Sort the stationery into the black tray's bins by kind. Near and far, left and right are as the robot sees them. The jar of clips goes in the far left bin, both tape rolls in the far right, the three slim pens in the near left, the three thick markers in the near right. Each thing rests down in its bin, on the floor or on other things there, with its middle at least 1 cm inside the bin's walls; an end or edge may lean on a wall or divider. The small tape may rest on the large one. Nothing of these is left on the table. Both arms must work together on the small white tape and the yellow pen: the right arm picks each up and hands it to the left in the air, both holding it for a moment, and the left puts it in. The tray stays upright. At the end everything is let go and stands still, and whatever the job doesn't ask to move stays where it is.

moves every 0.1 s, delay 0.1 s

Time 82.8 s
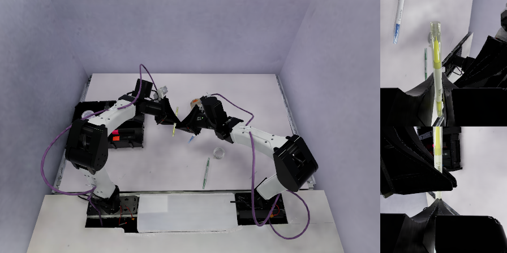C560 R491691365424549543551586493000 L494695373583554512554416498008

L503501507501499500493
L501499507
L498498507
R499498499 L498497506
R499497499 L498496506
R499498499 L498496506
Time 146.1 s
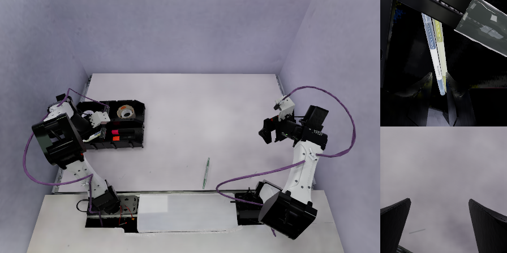C560 R584684359461558572589502546082 L384727370514598517549508413019

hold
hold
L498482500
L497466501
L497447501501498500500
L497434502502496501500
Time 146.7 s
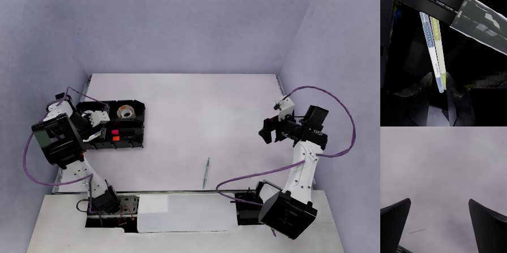C560 R584684359461558572589502546082 L384722370515598515548506413019

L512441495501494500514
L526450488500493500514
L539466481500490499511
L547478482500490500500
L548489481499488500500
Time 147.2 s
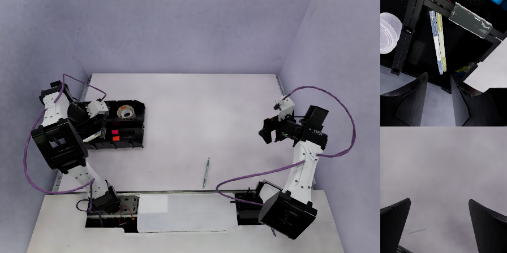C560 R584684359461558572589502546082 L392707369515597517552507415032

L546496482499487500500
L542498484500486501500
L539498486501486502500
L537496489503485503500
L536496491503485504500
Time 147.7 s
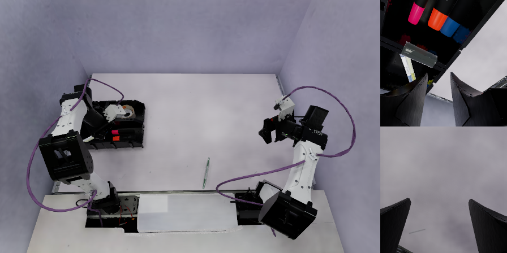C560 R584684359461558572589502546082 L412708361517598513558501419032

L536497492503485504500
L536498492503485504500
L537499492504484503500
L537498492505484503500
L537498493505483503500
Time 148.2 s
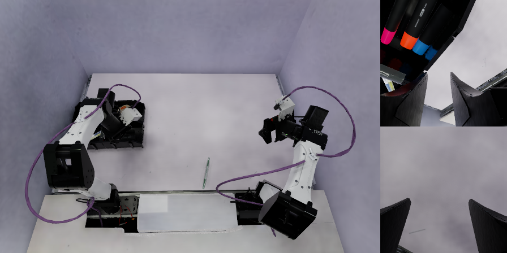C560 R584684359461558572589502546082 L430709356514598512565500424032

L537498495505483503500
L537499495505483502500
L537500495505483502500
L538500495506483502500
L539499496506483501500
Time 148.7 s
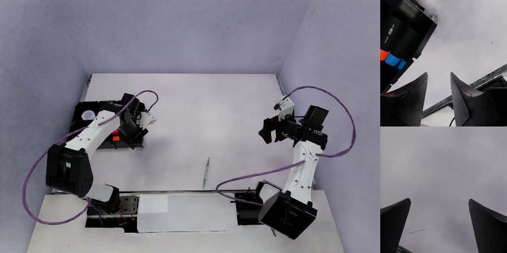C560 R584684359461558572589502546082 L446710351511599512572500431032

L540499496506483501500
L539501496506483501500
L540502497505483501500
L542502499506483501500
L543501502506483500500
